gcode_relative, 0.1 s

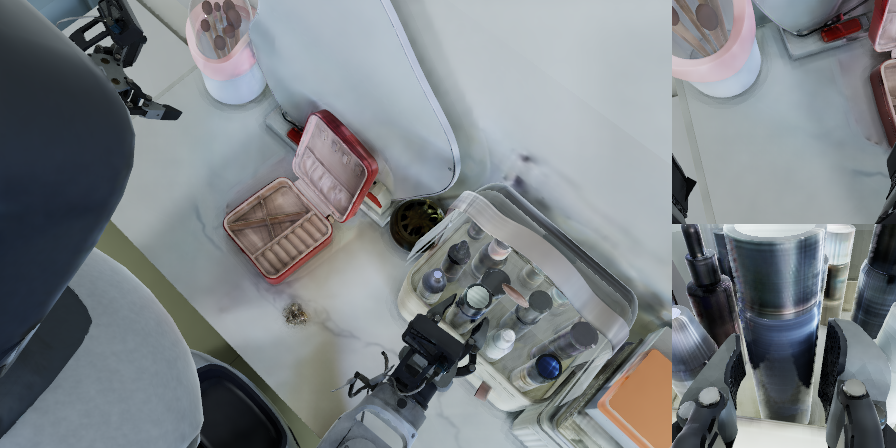R 417 -215 188, 99 11 0, 11 -99 0, 45. L 353 341 225, 78 -23 -58, -27 -96 1, 121. Camera 149 -224 1021, 26 25 -93, 70 -71 0

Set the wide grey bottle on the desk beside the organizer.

T1 G91 G1 X0.1 Y-0.2 Z-0.6 A0.0 B0.0 C0.0 S27.6
